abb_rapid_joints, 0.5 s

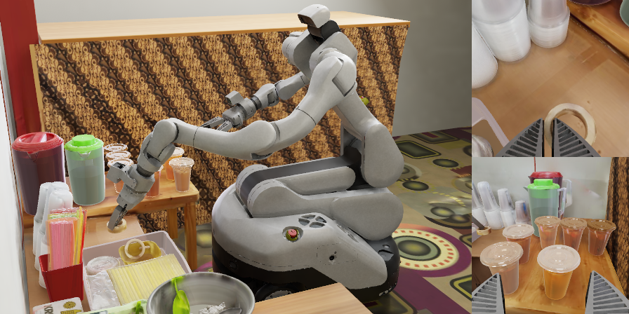R joints -137 -24 44 -129 44 12 27, 283 -403 238, 89 25 -37, 27 -96 0, 102. L joints 2 16 42 -69 -31 68 -10, 687 39 98, 43 -29 -85, -57 -82 0, 10. Base. Camera 725 1669 908, -25 -91 -34, -96 27 0
T_ROB_R: MoveAbsJ [-137.1,-23.9,44.0,-129.4,44.1,12.1,27.0], vmax, fine, tool0;
T_ROB_R: g_MoveTo 102.5;
T_ROB_L: MoveAbsJ [1.7,15.8,42.5,-69.0,-31.3,68.0,-10.0], vmax, fine, tool0;
T_ROB_L: g_MoveTo 10.2;
Set_base [0.0,0.0,0.0];

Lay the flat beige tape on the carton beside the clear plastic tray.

T_ROB_R: g_MoveTo 104.1;
T_ROB_L: MoveAbsJ [-1.4,8.0,47.3,-50.6,-29.6,56.0,-11.4], vmax, fine, tool0;
T_ROB_L: g_MoveTo 4.7;
Set_base [-0.1,-0.1,0.0];
